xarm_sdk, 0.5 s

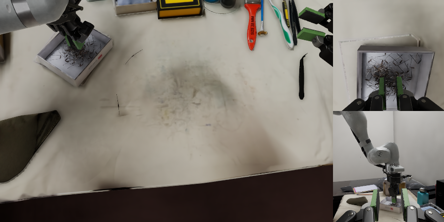R 410 -260 247, 16 95 27, 99 -17 0, 35. L 503 181 41, 2 -13 -99, -47 -88 11, 17. Camera -10 -3 841, 39 -2 -92, 0 -100 2
right.set_servo_cartesian([410.1, -260.0, 246.7, 0.0, -74.1, -99.7])
right.set_gripper_position(343)
left.set_servo_cartesian([503.0, 180.5, 40.9, 173.9, -4.2, -27.6])
left.set_gripper_position(163)

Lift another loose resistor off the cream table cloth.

right.set_servo_cartesian([409.8, -260.1, 246.5, 0.0, -74.2, -99.6])
right.set_gripper_position(340)
left.set_servo_cartesian([496.8, 132.0, 74.0, 176.1, -12.4, -34.1])
left.set_gripper_position(427)
